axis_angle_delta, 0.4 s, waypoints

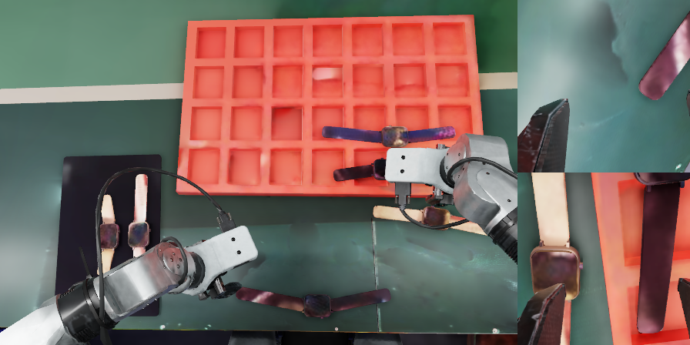R 322 -189 83, 5 7 -100, 99 -13 4, 49. L 191 126 80, 4 -35 -93, -90 -41 12, 50. Camera 158 9 845, 24 9 -97, 0 -100 -9

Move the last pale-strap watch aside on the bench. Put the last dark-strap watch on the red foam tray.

right position: -4.4 -1.2 -2.5; rotation: 0.19 0.79 -0.59 5.2; gripper: 4.9
left position: -5.3 -12.8 -2.1; rotation: -0.47 -0.27 -0.84 29.1; gripper: 5.0
